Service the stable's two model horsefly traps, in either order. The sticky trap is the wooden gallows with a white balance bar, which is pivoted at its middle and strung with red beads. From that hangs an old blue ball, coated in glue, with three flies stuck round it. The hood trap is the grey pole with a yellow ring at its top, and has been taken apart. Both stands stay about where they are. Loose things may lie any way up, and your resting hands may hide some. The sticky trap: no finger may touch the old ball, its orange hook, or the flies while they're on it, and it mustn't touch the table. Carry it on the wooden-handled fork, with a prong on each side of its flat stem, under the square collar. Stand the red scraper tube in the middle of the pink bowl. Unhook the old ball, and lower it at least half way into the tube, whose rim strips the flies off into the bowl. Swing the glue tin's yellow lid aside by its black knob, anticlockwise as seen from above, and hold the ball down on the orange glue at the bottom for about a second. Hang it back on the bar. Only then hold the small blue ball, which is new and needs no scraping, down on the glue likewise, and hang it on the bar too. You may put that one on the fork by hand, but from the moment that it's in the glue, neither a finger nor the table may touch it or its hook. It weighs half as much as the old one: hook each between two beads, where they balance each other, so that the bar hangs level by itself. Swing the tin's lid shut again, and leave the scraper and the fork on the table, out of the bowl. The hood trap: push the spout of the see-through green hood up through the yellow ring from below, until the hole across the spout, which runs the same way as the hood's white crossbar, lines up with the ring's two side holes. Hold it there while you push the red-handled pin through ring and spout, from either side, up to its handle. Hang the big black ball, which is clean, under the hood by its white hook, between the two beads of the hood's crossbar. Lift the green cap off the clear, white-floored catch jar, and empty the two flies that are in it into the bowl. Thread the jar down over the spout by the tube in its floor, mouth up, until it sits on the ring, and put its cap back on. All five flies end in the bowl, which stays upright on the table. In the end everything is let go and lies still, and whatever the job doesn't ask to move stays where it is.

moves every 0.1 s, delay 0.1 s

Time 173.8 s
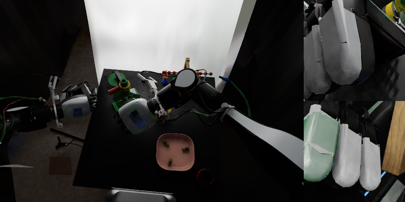C560 R489653325499600503588499548016 L436662359497559581599510496065

R496495509
R495499511
R493499511
R494502506
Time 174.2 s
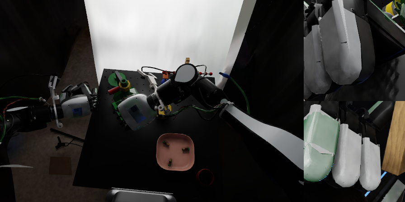C560 R489652328499600503588499547016 L436662359497559581599510496065

R496507502
R498510499
R500511499
R500510500
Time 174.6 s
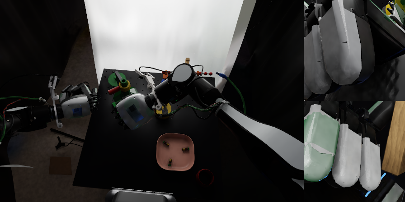C560 R487655329499600503588499548016 L436662359497559581599510496065

R500509501
R502506498
R505503494
R506501494
